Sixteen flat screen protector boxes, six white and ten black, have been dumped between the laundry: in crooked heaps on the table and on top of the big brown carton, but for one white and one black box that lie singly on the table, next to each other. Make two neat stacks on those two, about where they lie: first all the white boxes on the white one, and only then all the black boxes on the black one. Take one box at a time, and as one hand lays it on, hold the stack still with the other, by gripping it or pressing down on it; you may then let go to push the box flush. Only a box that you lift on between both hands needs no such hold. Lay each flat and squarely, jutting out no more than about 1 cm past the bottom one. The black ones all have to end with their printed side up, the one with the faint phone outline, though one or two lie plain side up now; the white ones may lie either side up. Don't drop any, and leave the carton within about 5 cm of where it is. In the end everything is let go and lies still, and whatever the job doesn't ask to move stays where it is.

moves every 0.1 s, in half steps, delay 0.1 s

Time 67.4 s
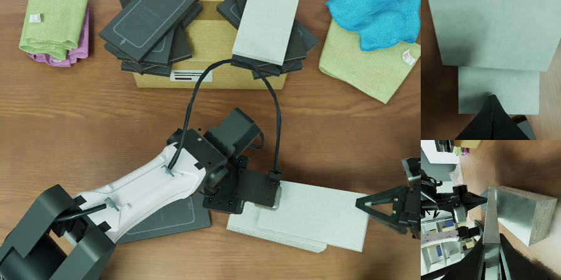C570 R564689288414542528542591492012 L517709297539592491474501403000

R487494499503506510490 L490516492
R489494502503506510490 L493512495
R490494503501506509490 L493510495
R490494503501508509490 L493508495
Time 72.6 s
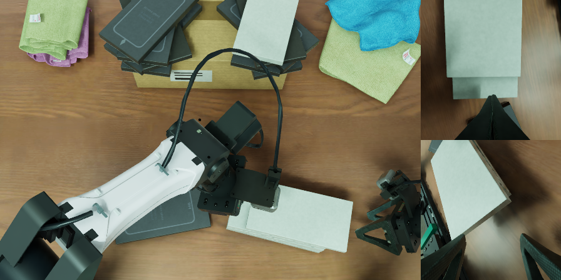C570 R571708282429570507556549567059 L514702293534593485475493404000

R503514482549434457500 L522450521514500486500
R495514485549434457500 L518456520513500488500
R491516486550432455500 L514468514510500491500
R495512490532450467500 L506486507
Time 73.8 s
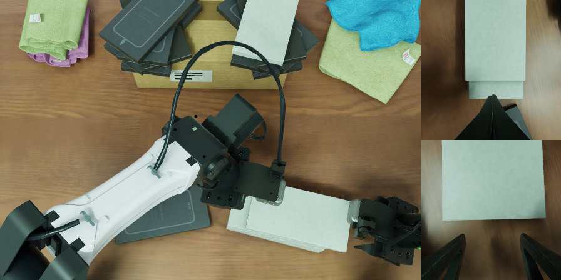C570 R570710279453588511523500597059 L517696296539591490474501403000

hold
hold
hold
hold
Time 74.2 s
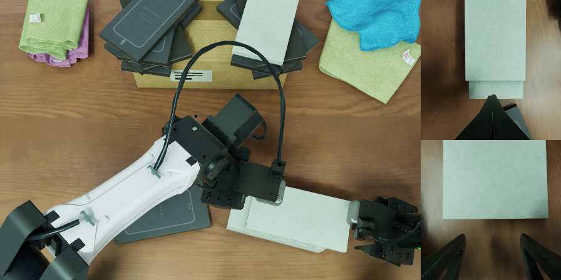C570 R570711279454588510522500597059 L517696296539591490474501403000

hold
hold
R490500505499506502500
R478502507497510503500
R466500506496512505500
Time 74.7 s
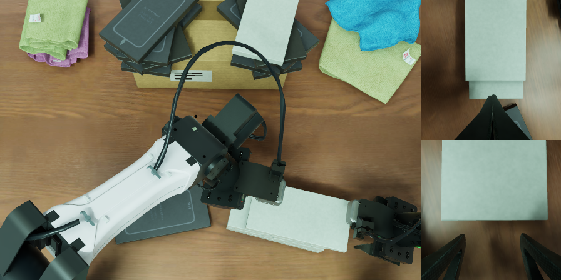C570 R569711280454588510521500598059 L517696296539592490474501403000

R460496504498512506500
R464494505498512506500
R468494505500510506500
R471494504500508506500
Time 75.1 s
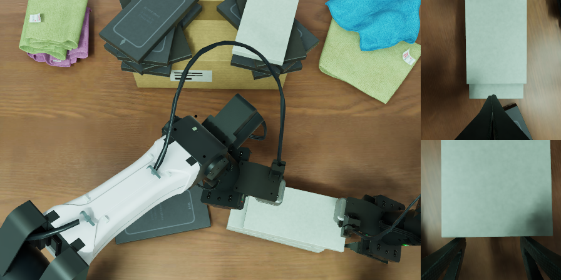C570 R564711280454589509522501597059 L517696296539592491474501403000

R473492503500506504500
R475492503500506504500
R475492503502504505500
R475494503502504505500
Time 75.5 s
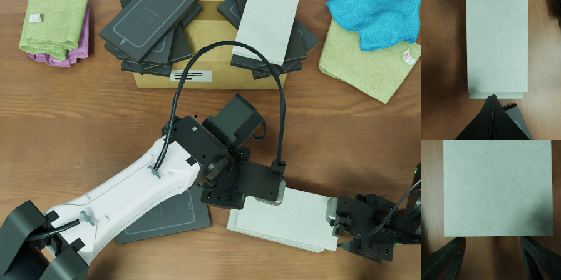C570 R561711280455589508522502598059 L517696296539592491474501403000

R478494502502504505500
R484494502500506504500
R489494500500506504500
R491496501500506504500
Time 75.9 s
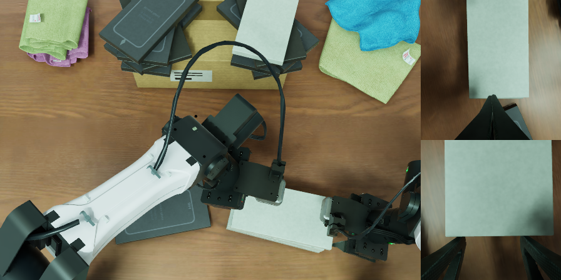C570 R559711281455589509521501598059 L517696296539592491474501403000

R493496502502504505500
R493496502500504504500
R494496500500504504500
R496496500
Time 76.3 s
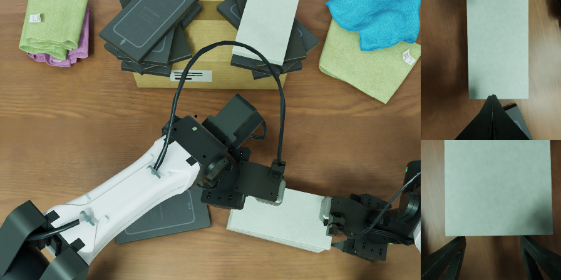C570 R558711281454589509523501597059 L517696296539592491474501403000

R496498500
hold
hold
hold
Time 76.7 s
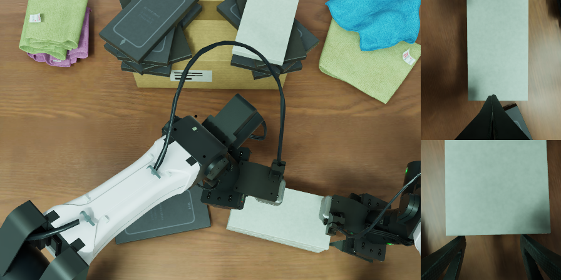C570 R558710281453588510524501597059 L517696296539592491474501403000

hold
R510492502 L495504513500480496500
R521486506503502499500 L490506526497458490500
R526484506 L486500537492432482500
R529482507 L485492545488412476500
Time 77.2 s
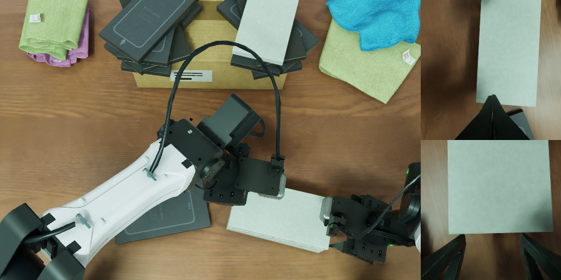C570 R558710280453588510525503597059 L518696300546589498484506401000

R526478504505496498500 L487486551483402468514
R527474502505496498500 L482486551476396463507
R522466509507496498500 L480492552470396456505
R518458514511496500500 L477496553467396451500
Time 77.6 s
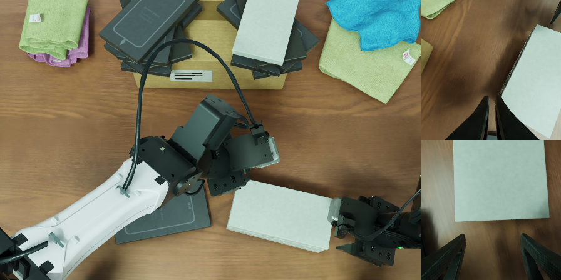C570 R561708279452587509525504597059 L518690310561576522530504405007

R504450519511494504482 L475498553465398446508
R492446521510492506482 L473500554463400441506
R481444523511494511460 L475508553462406438508
R472442523512496513468 L477518549459410435506
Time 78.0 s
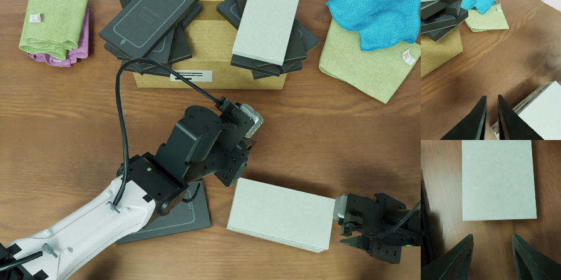C570 R560701279449585510524503597033 L517686319567557547567480428014

R470448523511498515475 L474516550461414429508
R470454523509500514489 L472520551461416425506
R476472518506502511500 L469526552460422420508
R480486512503502510500 L467526552462426417505
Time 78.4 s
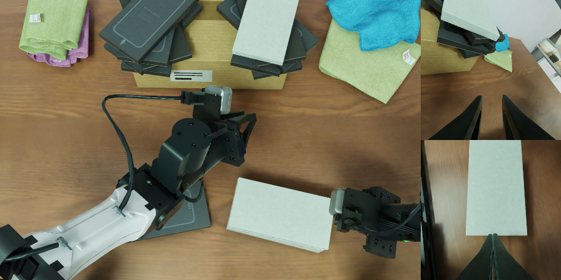C570 R554695281441580512521501598000 L515680329563531572570438465026

R489492511502502507500 L468516556466432410508
R492496510 L471508558470436405506
R496498509 L470512555473442404507
R500498506 L471516553477446405500
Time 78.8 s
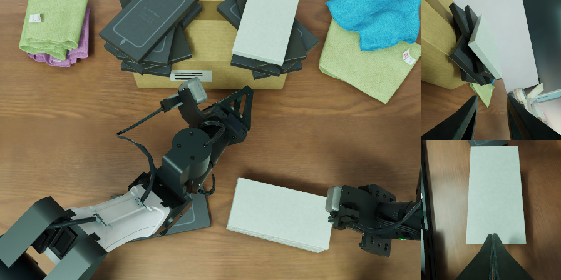C570 R553694282439578513522501598000 L513677337551511586543411486035

R502498505502502501500 L471518559481454422500
R502498505 L474522563485462439500
R504498506 L485524556489476461500
R504498506 L496524550491486479500
